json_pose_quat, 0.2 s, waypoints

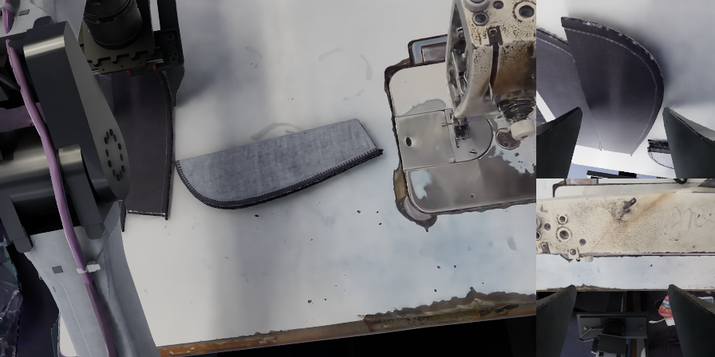R 280 -234 310, 49 0 -87, -1 -100 -1, 87. L 412 231 22, -4 11 -99, 9 -99 -11, 77. Camera 9 2 727, 36 11 -92, -9 -98 -15
{"right": {"position": [0.280, -0.234, 0.310], "rotation": [0.003, -0.967, 0.008, -0.254], "gripper": 0.087}, "left": {"position": [0.412, 0.231, 0.022], "rotation": [0.057, -0.997, -0.044, 0.015], "gripper": 0.077}}

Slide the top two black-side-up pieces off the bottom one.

{"right": {"rotation": [0.003, -0.967, 0.007, -0.254]}, "left": {"position": [0.411, 0.231, 0.021], "rotation": [0.055, -0.997, -0.044, 0.019]}}
